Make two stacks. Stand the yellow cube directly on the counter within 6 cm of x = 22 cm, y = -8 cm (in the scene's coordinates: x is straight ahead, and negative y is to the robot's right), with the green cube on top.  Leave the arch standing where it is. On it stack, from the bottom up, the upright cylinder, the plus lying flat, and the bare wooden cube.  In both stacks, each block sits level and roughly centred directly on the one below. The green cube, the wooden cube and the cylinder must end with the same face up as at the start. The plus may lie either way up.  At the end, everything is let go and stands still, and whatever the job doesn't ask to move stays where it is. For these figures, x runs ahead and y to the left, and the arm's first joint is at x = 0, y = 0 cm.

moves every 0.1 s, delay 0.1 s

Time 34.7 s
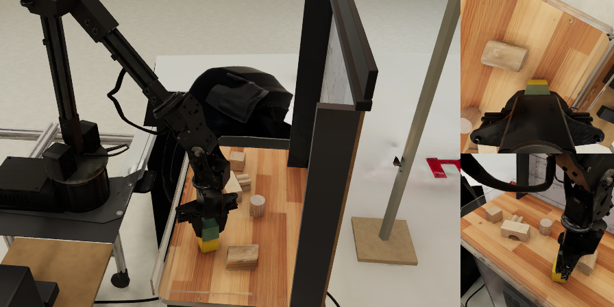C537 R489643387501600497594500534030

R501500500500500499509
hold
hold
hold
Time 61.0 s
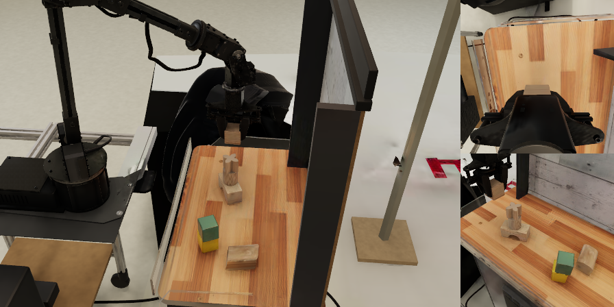C537 R499627434502600501401502514029

R500492493
R499497498
R499497498
R499498497
R498498497
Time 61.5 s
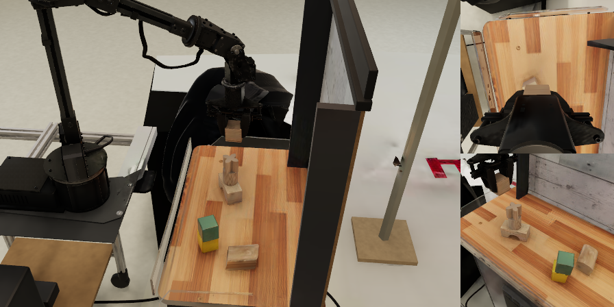C537 R499624431503600501401503515029

R500497498
hold
hold
hold
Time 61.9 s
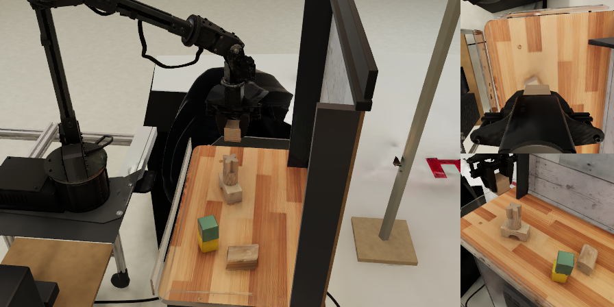C537 R498624431502600501401502515029

hold
R499494493
R497488486
R497490480
R497496479
R498500486
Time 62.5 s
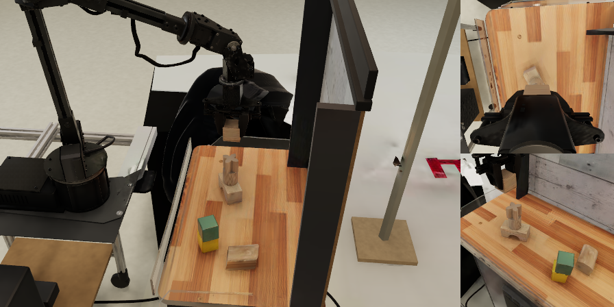C537 R498621425503600501401503514029

R499507494
R499513498
R500515498
R501513499
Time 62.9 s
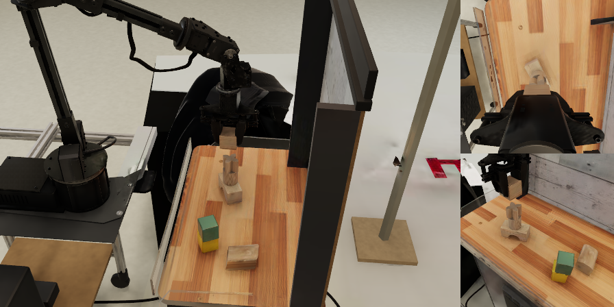C537 R497623422502600501401502515029

R501509499
R501508500
R501509500
R500510500
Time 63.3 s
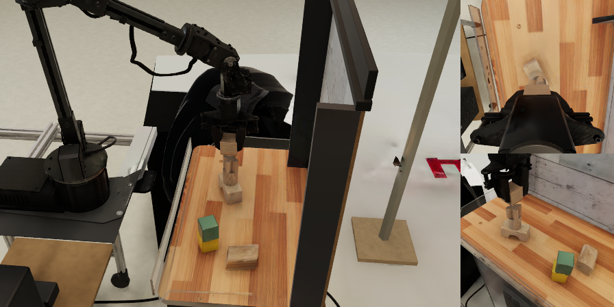C537 R497626422502600501401502515029

R501511501
R501509501
R501506500
R501503501
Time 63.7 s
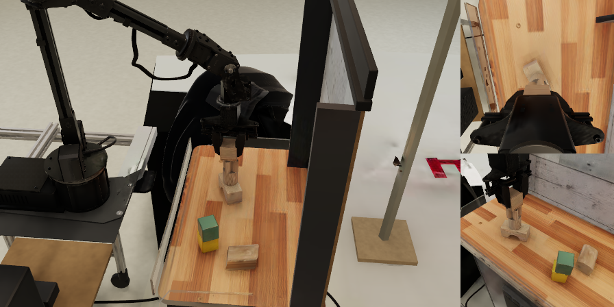C537 R497628422502600501401502515029

R501503501
R501503501
R501503500
R500502500
hold
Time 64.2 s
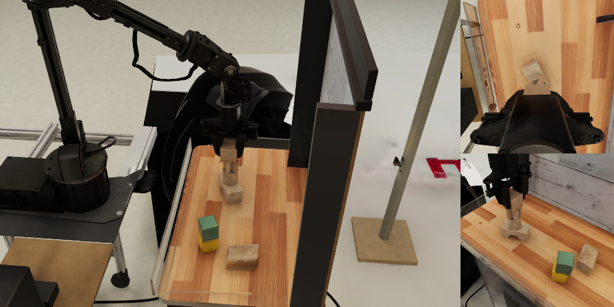C537 R497629422502600501401502515029

hold
R500501500501500500514
R500500501501500500513
R500500500500500500509
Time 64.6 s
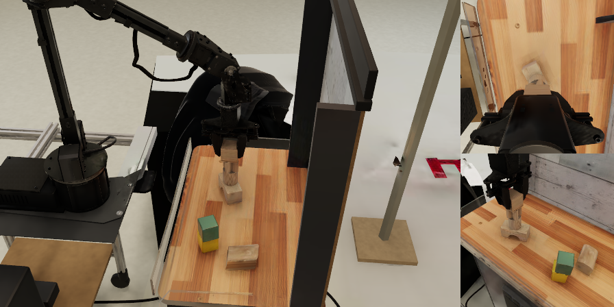C537 R497629422503600501401502515036

hold
hold
hold
R503489501500500500515
R506477502500500500515
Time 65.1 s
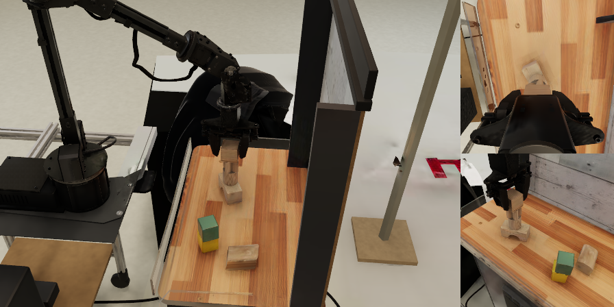C537 R497629422502600501401502515047

R502467503500500500509
R500460503
R493464502
R489470502
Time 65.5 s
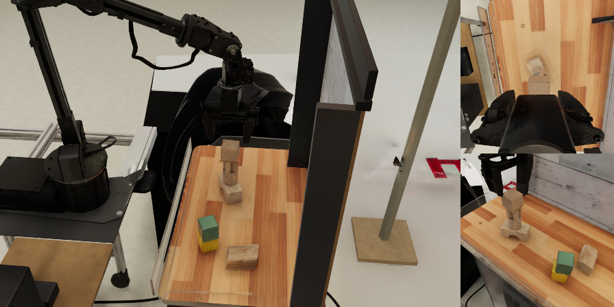C537 R496619422500600500401500515056

R493482502
R499490502
R500495502
R500496502
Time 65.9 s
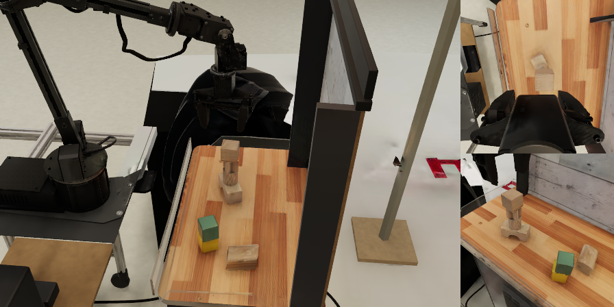C537 R494614421501600500401501515056

R500496502
R500496502
R500497502
R500498502
hold
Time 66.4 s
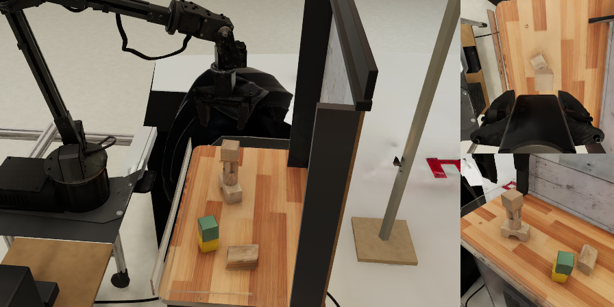C537 R494613422501600501401501516056

hold
hold
hold
hold
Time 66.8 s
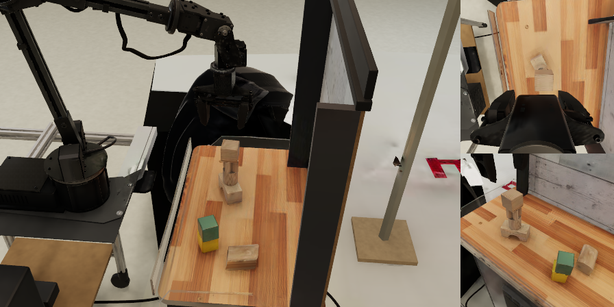C537 R494613422501600501401501516056

hold
hold
hold
hold
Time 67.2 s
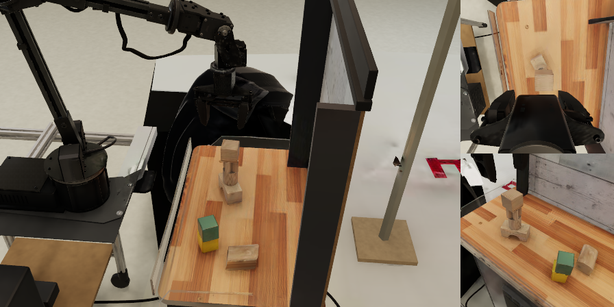C537 R494613422501600501401501516056

hold
hold
hold
hold
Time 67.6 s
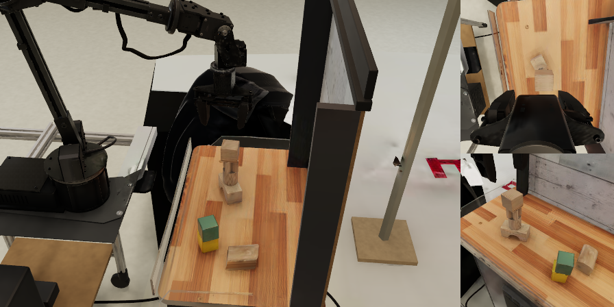C537 R494613422501600501401501516056

done
